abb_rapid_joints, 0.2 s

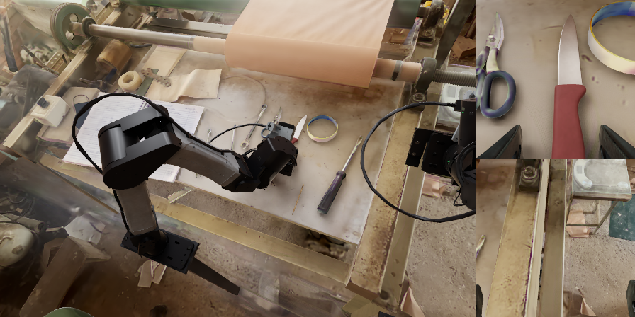R joints 17 65 53 -33 12 11, 328 -257 197, 73 0 -68, 1 -100 1, 98. L joints -46 110 45 23 -35 -26, 361 81 18, 83 -4 -56, -7 -100 -3, 53. Camera -51 -98 700, 42 36 -83, 37 -91 -21
T_ROB_R: MoveAbsJ [16.8,64.9,53.3,-32.6,12.4,11.2], vmax, fine, tool0;
T_ROB_R: g_MoveTo 97.6;
T_ROB_L: MoveAbsJ [-46.3,110.2,44.6,22.5,-34.7,-26.0], vmax, fine, tool0;
T_ROB_L: g_MoveTo 52.9;

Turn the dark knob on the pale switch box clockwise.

T_ROB_R: g_MoveTo 98.2;
T_ROB_L: MoveAbsJ [-46.2,107.1,45.4,15.3,-34.6,-26.4], vmax, fine, tool0;
T_ROB_L: g_MoveTo 53.6;
